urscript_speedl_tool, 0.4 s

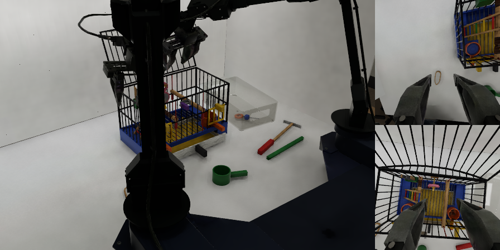R -36 424 1112, -27 88 39, 74 -7 67, 58. L -151 443 896, -23 97 8, 87 16 47, 44. Camera 668, 0 50 87, 100 0 0

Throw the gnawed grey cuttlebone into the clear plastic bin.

speedl(in_tool([0.026, -0.115, 0.012, -0.02, 0.21, 0.17]), a=5) # right
rq_move(35) # right
speedl(in_tool([-0.052, -0.028, 0.054, -0.03, -0.34, 0.10]), a=5) # left
rq_move(93) # left
